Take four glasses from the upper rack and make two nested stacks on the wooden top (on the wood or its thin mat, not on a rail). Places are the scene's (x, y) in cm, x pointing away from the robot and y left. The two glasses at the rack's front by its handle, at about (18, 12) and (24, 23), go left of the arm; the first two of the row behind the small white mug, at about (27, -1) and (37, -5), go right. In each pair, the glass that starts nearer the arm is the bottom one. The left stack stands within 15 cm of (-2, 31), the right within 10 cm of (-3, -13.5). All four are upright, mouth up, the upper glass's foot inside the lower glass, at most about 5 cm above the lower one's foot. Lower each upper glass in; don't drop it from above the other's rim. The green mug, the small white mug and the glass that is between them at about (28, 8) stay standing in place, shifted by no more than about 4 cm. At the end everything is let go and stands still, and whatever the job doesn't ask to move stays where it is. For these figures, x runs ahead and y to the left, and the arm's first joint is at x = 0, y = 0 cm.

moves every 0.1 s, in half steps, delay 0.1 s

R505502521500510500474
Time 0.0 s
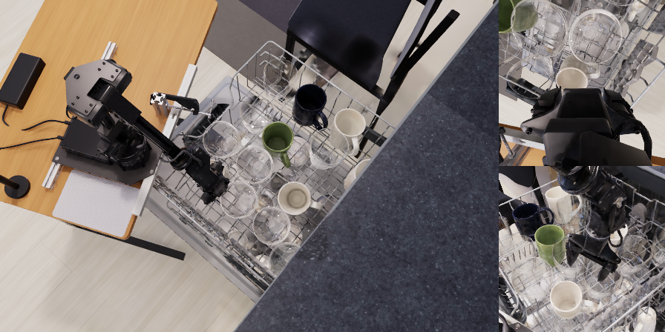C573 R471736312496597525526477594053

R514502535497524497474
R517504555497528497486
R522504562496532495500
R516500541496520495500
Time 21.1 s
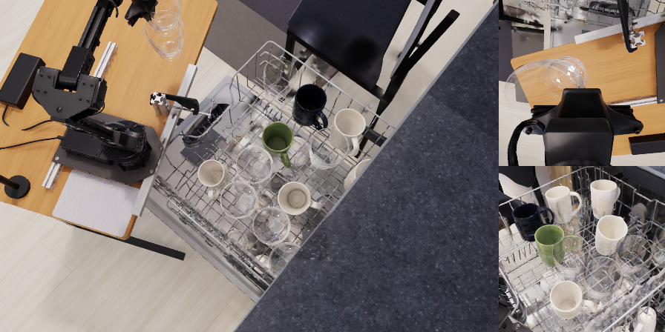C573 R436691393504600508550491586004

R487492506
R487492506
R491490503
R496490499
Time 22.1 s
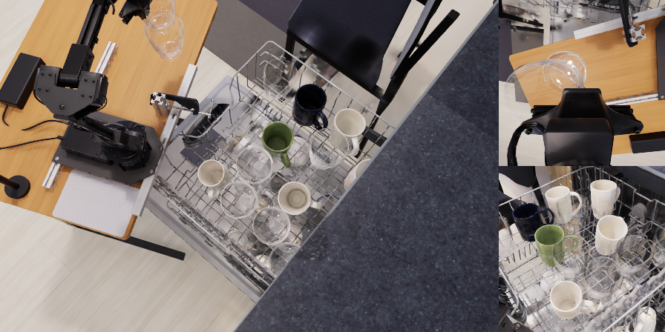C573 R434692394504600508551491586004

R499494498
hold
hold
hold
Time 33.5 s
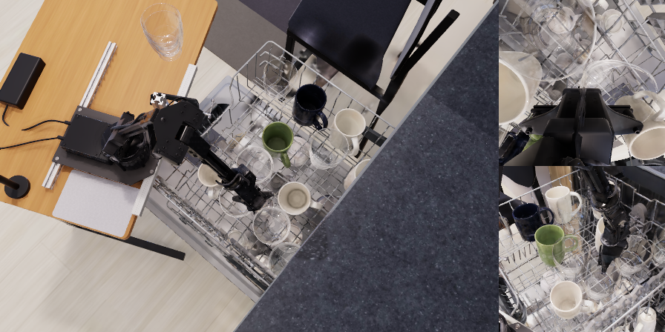C573 R496760314510598520599488511004

R484414484
R482404485496498501496
R479400488493494504496
R471396491490492508496
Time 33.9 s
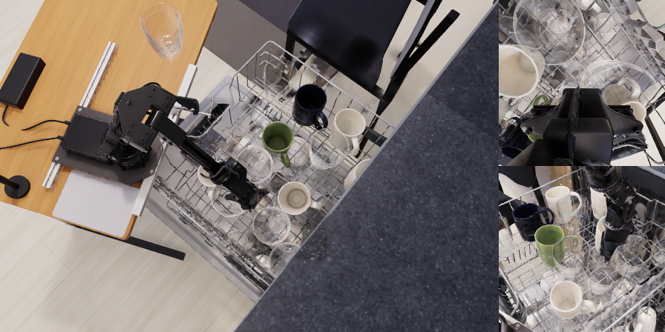C573 R492744311507598519599491514004

R465392491486490509496
R447404487486486507496
R432420486486484507496
R427442485489486506496
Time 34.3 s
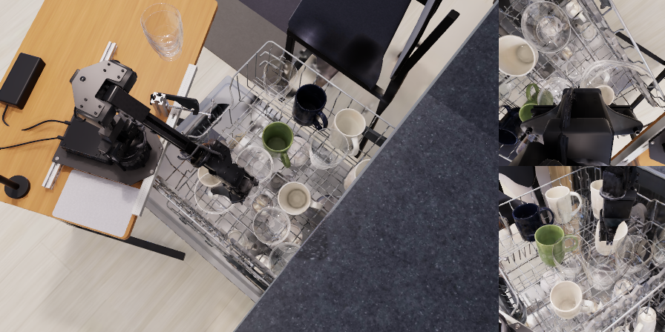C573 R483725309499599510597499523004

R431460484492486503496
R433468483494486502496
R452476489497492503496
R452476489495494504496
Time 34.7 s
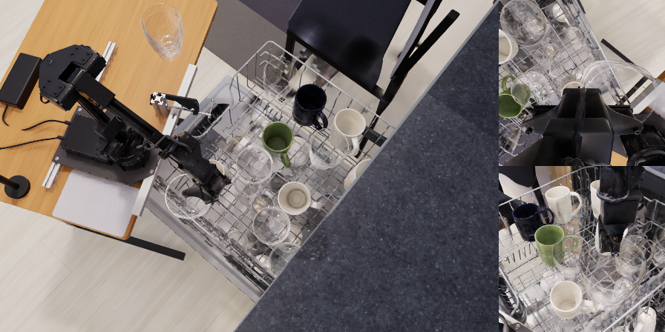C573 R468717305495600506594503533004

R439474487495488504496
R429470484492488503496
R450478490494492502496
R448484497497492503496
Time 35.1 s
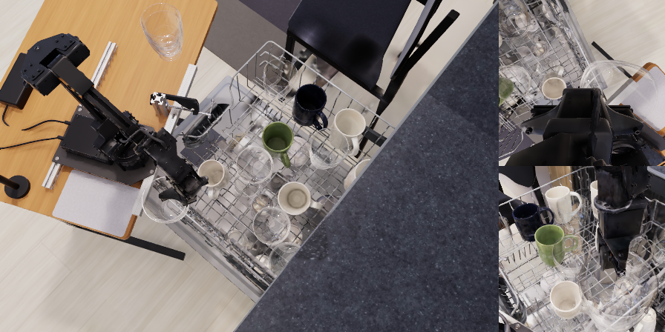C573 R458714303493600502591506540004

R435486501497486503496
R426482500494486502496
R449488501496494501496
R449494507498494501496
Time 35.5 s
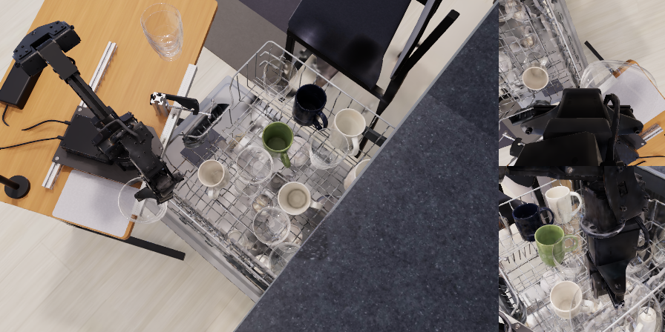C573 R446712303492600500587507549004

R436496511498486501496
R425494515498490501496
R449496511498494501496
R451508511498496501496
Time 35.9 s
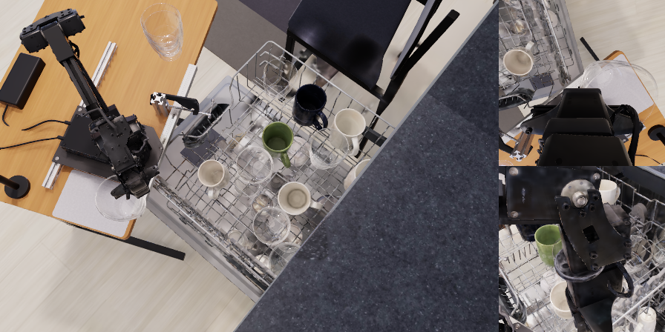C573 R434711304492600500582507557004

R447516512500490500496
R449514511497498499496
R462512507
R475514502496502499496
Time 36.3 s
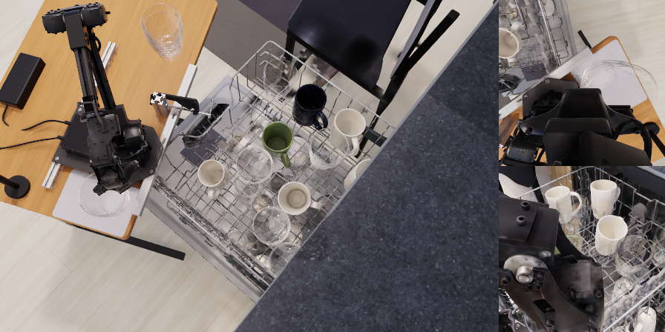C573 R424714307491600502577506563004

R485520501
R490518501497500499496
R491514499
R493512498
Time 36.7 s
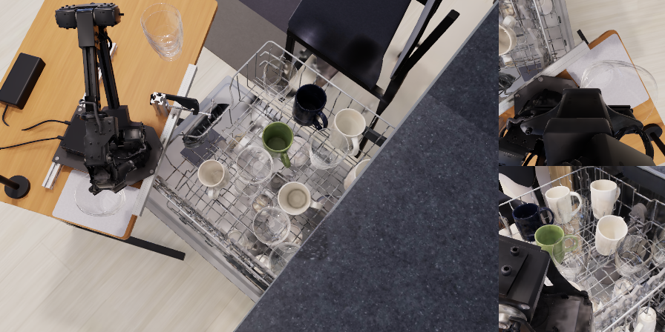C573 R421718308492600501577506563004

R493510498
R493512498
R493512498500498500496
R495508498
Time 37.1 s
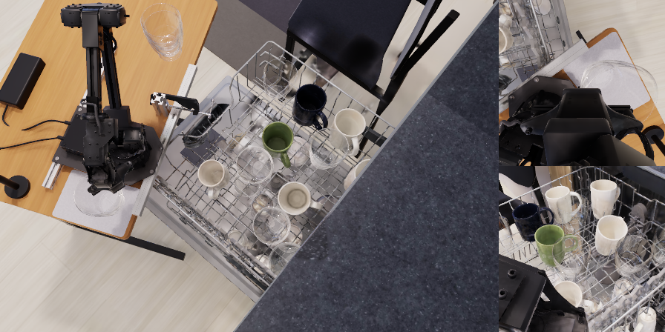C573 R420721308492600500577506563004

R499502496
R499500498
hold
hold
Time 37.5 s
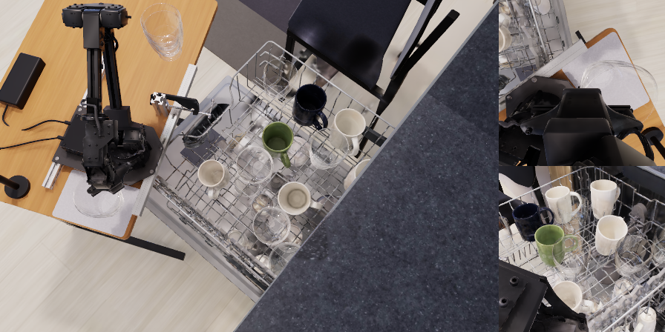C573 R419721308492600499577507564004

R501500497498500501524
R500498500498500501524
R501494497500500500517
R502492499
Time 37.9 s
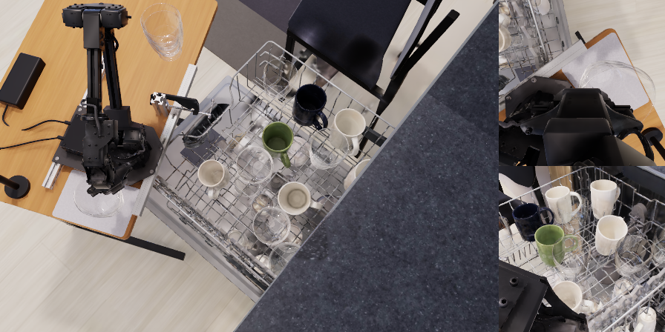C573 R419721308492600499577507564027

R503472503
R505450502
R522446501497492499500
R536450500497486497500
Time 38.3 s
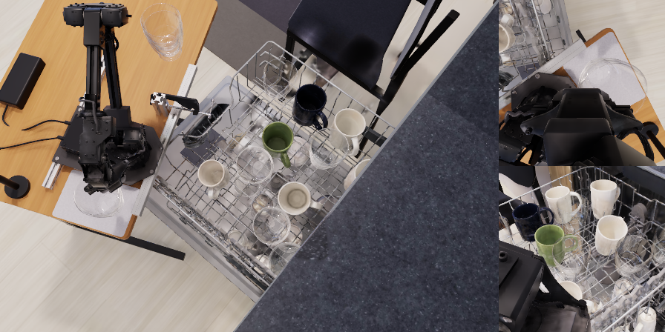C573 R420715308492600500577506564027

R555468500500476494500
R570488499501472491500
R551496501502478495500
R551502499502476495500
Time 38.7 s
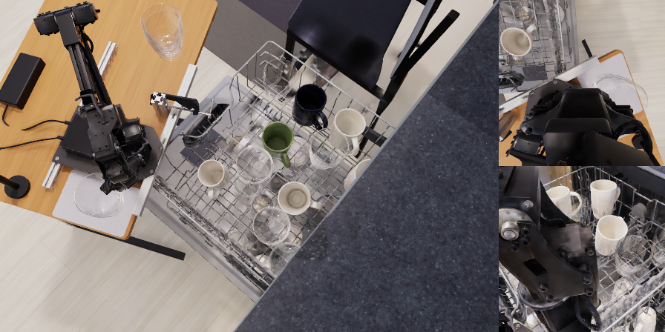C573 R430710307496600498566504575027

R564506497502472493500
R559504499501474496500
R557510499501476496500
R566518496500474494500
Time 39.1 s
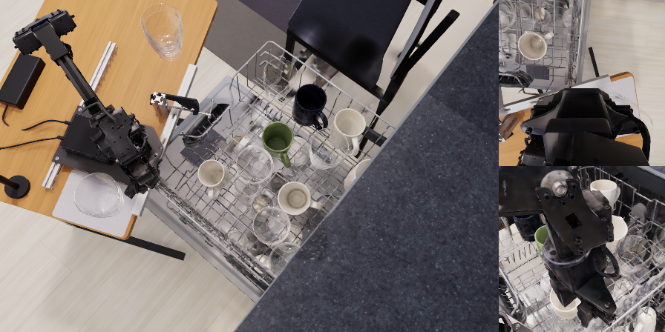C573 R441712305499600498553502585027

R559518499502476495500
R555524500502478495500
R561532498502476493500
R559536501502474495500
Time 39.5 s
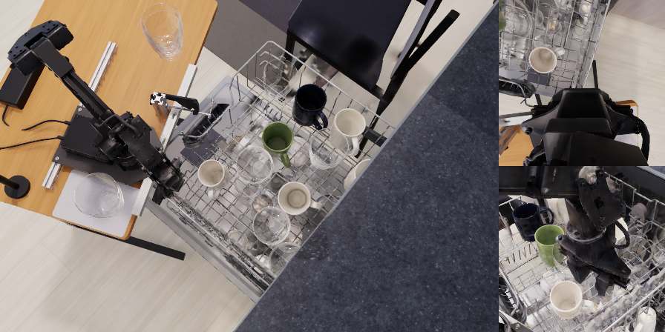C573 R455717303506600499537499593027

R557536499501474496500
R561538498502474495500
R559538501502476495500
R559540501501476496500
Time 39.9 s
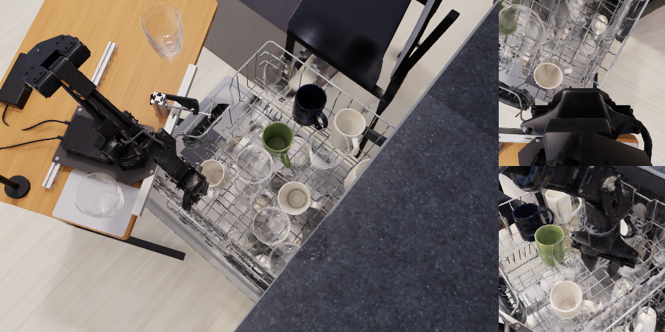C573 R465724302509600501522497598027

R561540500501474496500
R559540501502474495500
R559540501502474495500
R561540500501476496500
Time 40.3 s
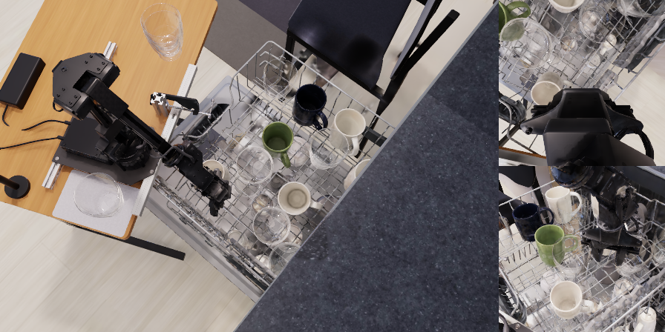C573 R478733301513599504503495600027

R561540500501476496500
R558542501502476495500
R553540501502480495500
R545534501501482497500
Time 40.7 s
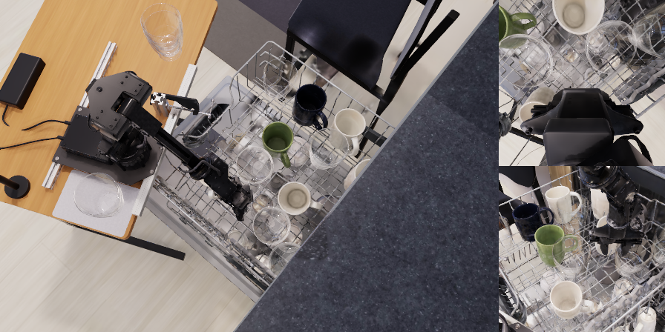C573 R490741300516598508486494599027

R536524500499486498500
R527522504499490496500
R522520503501492496500
R518518504
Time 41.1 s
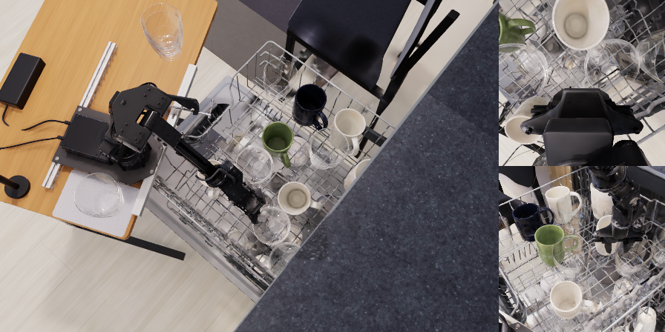C573 R497747299518598510477494597027

R516514503500496500500
R512512504
R512510504499494498500
R512512504
